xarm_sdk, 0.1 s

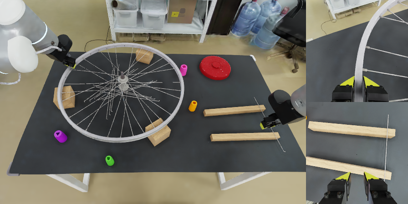R 457 -459 113, 12 4 -99, 21 -98 -1, 24. L 797 388 84, 32 -13 -94, -39 -92 0, 14. Camera 150 15 722, 56 -4 -83, -1 -100 4
right.set_servo_cartesian([456.6, -459.3, 112.8, -179.3, -7.0, 12.0])
right.set_gripper_position(240)
left.set_servo_cartesian([796.9, 387.7, 83.7, 180.0, -20.1, -22.7])
left.set_gripper_position(141)

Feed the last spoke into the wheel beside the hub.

right.set_servo_cartesian([433.4, -492.0, 100.4, -179.8, -6.0, 8.1])
right.set_gripper_position(245)
left.set_servo_cartesian([796.8, 387.6, 83.7, 179.9, -20.2, -22.6])
left.set_gripper_position(0)
